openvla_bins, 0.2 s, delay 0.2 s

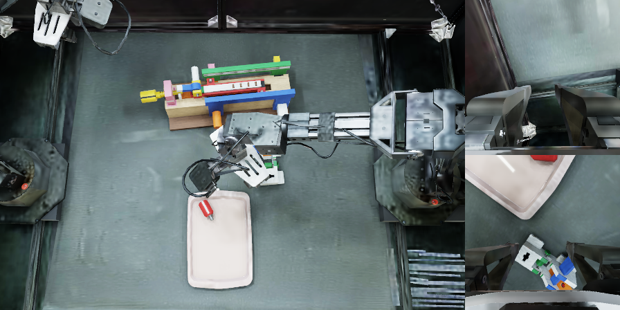R 29 36 938, 9 39 92, -60 -71 37, 60. L -331 -261 852, 4 16 99, -21 97 -15, 29. Camera 993, 1 -25 -97

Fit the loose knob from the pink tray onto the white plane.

121 132 127 126 143 153 172 128 128 128 128 128 128 124
